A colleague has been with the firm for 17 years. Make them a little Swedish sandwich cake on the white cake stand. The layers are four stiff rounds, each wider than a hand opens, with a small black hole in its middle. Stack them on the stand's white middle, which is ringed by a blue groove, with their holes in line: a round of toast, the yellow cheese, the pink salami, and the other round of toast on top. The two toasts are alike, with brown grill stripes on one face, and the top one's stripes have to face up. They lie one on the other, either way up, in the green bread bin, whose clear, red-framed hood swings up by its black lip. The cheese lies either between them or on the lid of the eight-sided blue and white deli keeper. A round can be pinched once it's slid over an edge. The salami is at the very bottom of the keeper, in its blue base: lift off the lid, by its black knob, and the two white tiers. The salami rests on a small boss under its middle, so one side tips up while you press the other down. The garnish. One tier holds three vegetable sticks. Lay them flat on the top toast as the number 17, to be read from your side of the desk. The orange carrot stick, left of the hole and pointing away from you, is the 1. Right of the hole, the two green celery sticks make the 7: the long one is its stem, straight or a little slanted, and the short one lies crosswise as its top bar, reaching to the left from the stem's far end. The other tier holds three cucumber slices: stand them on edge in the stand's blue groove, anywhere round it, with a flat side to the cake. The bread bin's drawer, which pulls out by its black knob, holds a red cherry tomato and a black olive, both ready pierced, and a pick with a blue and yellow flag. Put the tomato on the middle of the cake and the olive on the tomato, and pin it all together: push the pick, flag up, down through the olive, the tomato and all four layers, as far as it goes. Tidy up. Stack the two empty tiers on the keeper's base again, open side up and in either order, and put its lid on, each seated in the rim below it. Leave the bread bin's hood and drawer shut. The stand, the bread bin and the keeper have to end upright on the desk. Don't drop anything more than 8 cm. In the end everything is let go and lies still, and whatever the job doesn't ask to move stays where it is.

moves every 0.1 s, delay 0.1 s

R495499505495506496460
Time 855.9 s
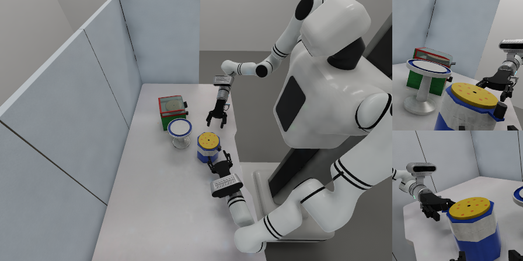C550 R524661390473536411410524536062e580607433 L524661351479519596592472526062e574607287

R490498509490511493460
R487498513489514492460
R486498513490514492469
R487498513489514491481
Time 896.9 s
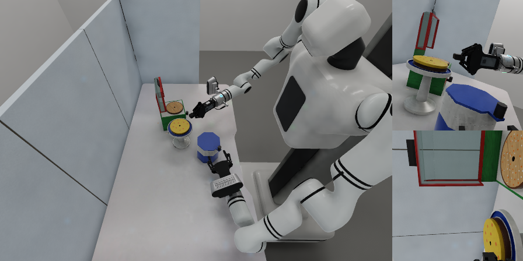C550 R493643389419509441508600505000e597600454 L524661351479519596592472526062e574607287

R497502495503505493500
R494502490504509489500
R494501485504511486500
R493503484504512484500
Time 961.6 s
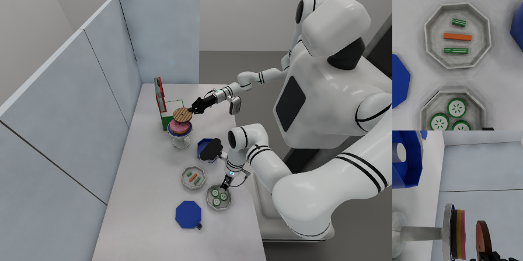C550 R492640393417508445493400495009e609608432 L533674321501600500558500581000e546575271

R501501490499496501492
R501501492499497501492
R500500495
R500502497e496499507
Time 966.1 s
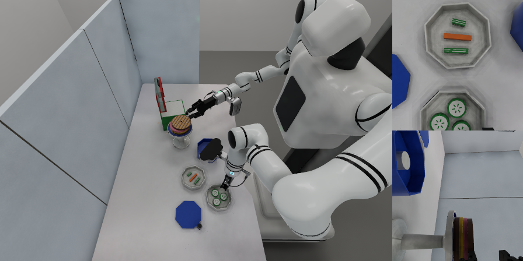C550 R493641391420507441495400495036e606607440 L533674321501600500558500581000e546575271

R496501496
R498501497e496499504
R499501498e497499505
hold
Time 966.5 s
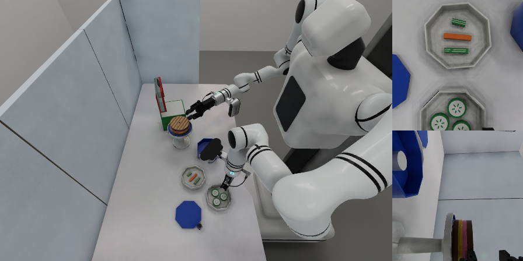C550 R492640389420507441495400495036e604607440 L533674321501600500558500581000e546575271

hold
hold
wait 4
R505498505499500499491
R510495510498501499491
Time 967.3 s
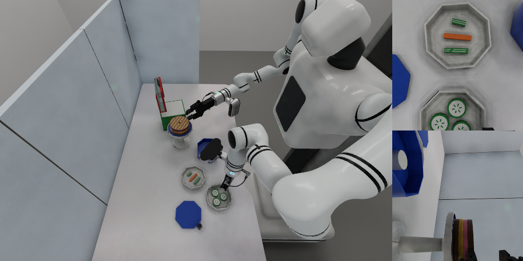C550 R492640389420507441494400495035e605606441 L533674321501600500558500581000e546575271

R508498513494505495494
R504502513490508491500
R501503513488509490500
R500503514487509490500
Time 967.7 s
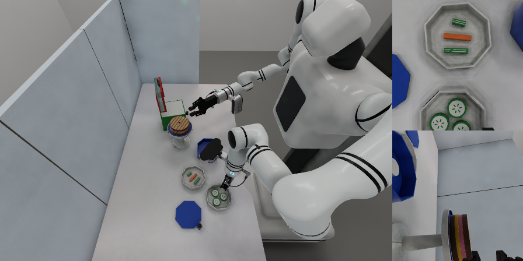C550 R494640394416509446486401506028e610605441 L533674321501600500558500581000e546575271

R499503513487509490500
R499503513488509489500
R500503513488509489500
R500504514488509490500
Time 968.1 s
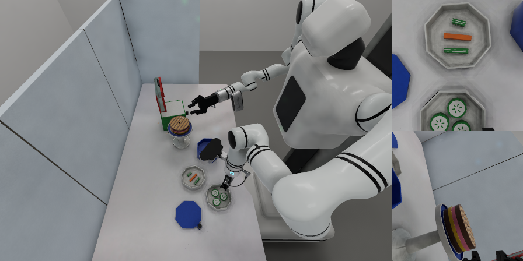C550 R494641399412513455473408527028e614604441 L533674321501600500558500581000e546575271

R500505514488510489500
R500503513487509489500
R500503514488509490500
R500505515488509490500
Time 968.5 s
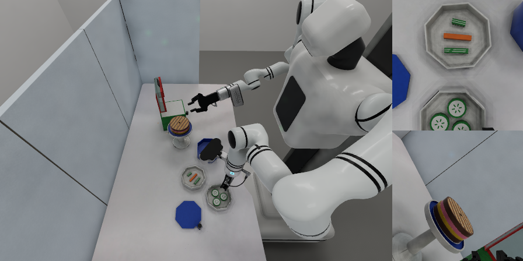C550 R493642404409519464464420548028e617603442 L533674321501600500558500581000e546575271

R500506513488509489500
R500507513488509489500
R500508513488509490500
R500509513488509490500
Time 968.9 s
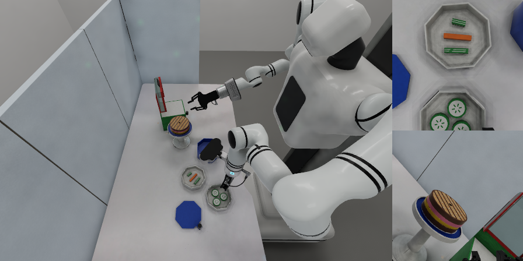C550 R493645409408528471460436566028e618601444 L533674321501600500558500581000e546575271

R500511512487509489500
R499511511487509489500
R499514511488509490500
R499515510488508490500
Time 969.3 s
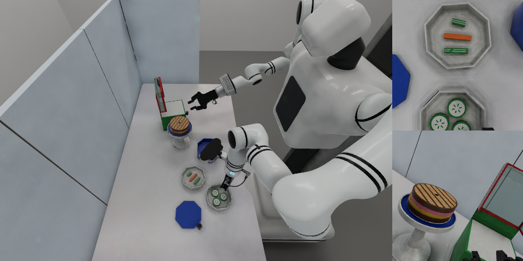C550 R493650414410538478462456581028e617601447 L533674321501600500558500581000e546575271

R499519511488509489500
R499520511488509490500
R499520510489508491500
R499518509491507492500
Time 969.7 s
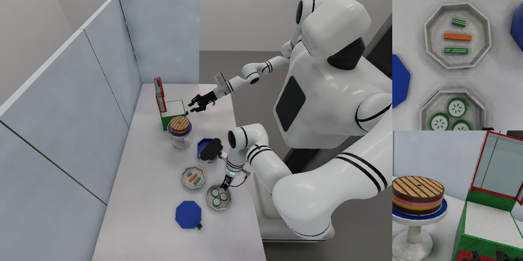C550 R493658418414547481468478592028e613601448 L533674321501600500558500581000e546575271

R498514507492505494500
R499507504495503497500
R499505503497502498500
R499506503496503497500
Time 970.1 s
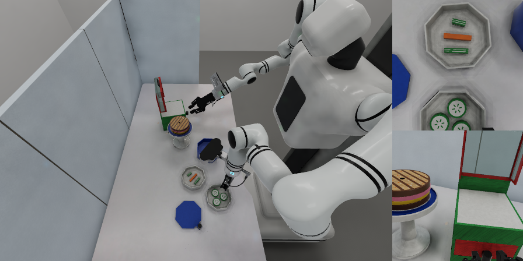C550 R493663421417552482472489595028e610601450 L533674321501600500558500581000e546575271

R499507504496503497500
R499505503497502497500
R499505503497502498500
R499505502497502498500
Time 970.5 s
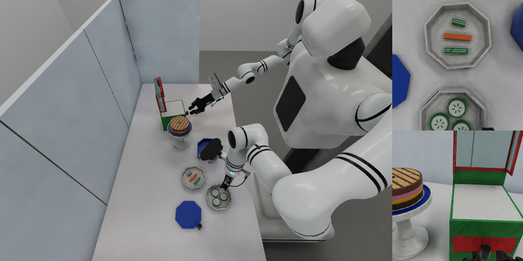C550 R492666422418555482475495597028e608600451 L533674321501600500558500581000e546575271

R500505502497502498500
R500504501498502498500
R500503501
hold
